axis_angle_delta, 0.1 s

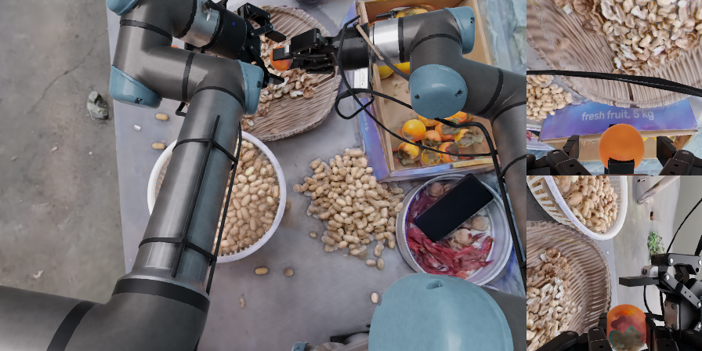R 661 -88 206, 15 87 -47, 9 46 88, 39. L 660 -85 204, -14 -78 -62, 98 -18 0, 82. Camera 354 39 884, 13 -9 -99, -13 -99 7

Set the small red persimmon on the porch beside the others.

right position: 0.0 0.0 0.0; rotation: 0.53 -0.77 -0.36 0.1; gripper: 0.0
left position: 0.2 -0.1 0.0; rotation: -0.46 -0.38 -0.80 0.1; gripper: 8.2
